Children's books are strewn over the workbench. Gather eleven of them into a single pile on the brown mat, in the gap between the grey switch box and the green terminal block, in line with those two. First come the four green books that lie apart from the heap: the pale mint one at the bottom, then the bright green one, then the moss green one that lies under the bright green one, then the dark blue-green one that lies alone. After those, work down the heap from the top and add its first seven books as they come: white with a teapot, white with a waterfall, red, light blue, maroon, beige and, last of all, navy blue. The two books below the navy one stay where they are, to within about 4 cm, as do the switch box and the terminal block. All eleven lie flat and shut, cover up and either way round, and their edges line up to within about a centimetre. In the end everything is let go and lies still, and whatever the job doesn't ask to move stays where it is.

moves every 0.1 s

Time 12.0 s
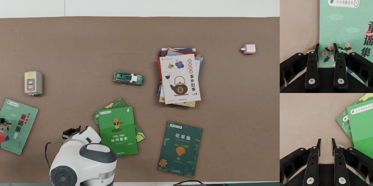C584 R438703235484594529597520489026e555606176 L337713243513599500595488472032e388582164

L545518486496496499500
L547517485495495499500e510496492
L551516485495495499500
L558519484495494498500e512495490
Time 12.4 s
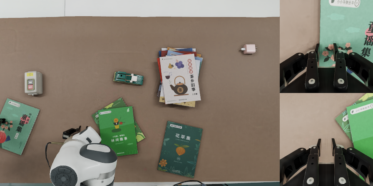C584 R438703235484595529597520489026e555606176 L338713242512599501596488474032e389581162

L563520485495494499500
L557519484495496498500
L554520482494495498500e510496492
L556519483495495499500
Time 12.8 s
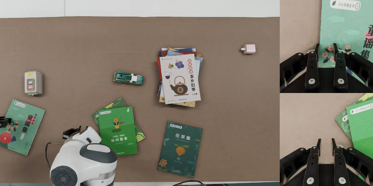C584 R438703235484595529597520489026e555606176 L344713242512599501596489476032e390580160

L556521482495495498500e510496492
L559520482495494498500
L559522481494495498500e511496492
L560518481495494498500
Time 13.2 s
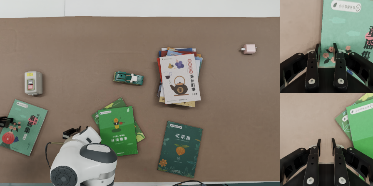C584 R438703235484595529597520489026e555606176 L347713242512599502597489477032e391580159

L500500500500500500500
L500500500500500500500
L496503499
L499504499
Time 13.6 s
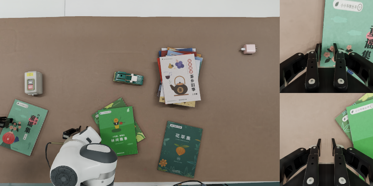C584 R438703235484595529597520489026e555606176 L346713242511599503597490477032e391580158

L500503500
L502504499
L504506498
L506507498
L508509497498500499500
L508510497
L509510498
